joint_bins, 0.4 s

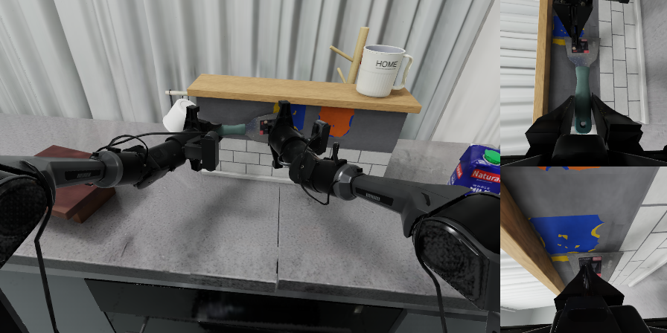R joints 33 113 -85 38 -24 60, 517 10 193, 92 39 -4, -5 1 -100, 0. L joints -13 97 -60 38 -33 51, 487 143 180, 88 -45 -11, -12 1 -99, 27. Camera -103 -1 503, 81 8 -58, 11 -99 2

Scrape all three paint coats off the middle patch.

118 118 145 120 122 136 0 115 141 111 127 132 127 0
